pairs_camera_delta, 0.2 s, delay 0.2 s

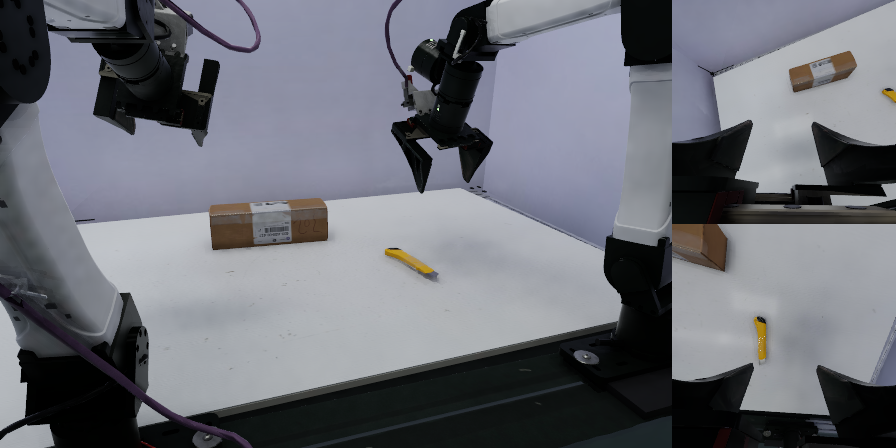R 187 -79 820, -14 71 69, 89 -21 40, 95. L -245 -138 669, -7 11 99, 99 15 6, 95. Camera 355, 0 -94 -34

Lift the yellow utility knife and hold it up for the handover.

R: position x=-41 y=+44 z=+12 rotation rx=-12.2 ry=+2.3 rz=-3.3 grip=-9
